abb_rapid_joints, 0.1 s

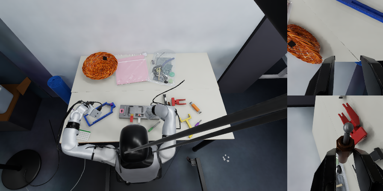R joints -116 -31 132 4 -28 -38 88, 322 -209 114, 46 -78 -43, -28 33 -90, 18. L joints -98 97 -88 6 14 -25 -42, 337 303 172, 57 7 -82, -66 62 -42, 28. Camera -104 -33 1046, 49 -1 -87, -5 -100 -2
T_ROB_R: MoveAbsJ [-116.3,-31.3,132.1,4.0,-28.3,-38.0,88.0], vmax, fine, tool0;
T_ROB_R: g_MoveTo 17.7;
T_ROB_L: MoveAbsJ [-98.4,97.4,-88.2,5.7,14.0,-24.8,-42.2], vmax, fine, tool0;
T_ROB_L: g_MoveTo 28.0;

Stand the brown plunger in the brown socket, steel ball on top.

T_ROB_R: MoveAbsJ [-117.8,-27.1,133.7,3.7,-28.9,-45.7,88.2], vmax, fine, tool0;
T_ROB_R: g_MoveTo 2.7;
T_ROB_L: g_MoveTo 27.6;
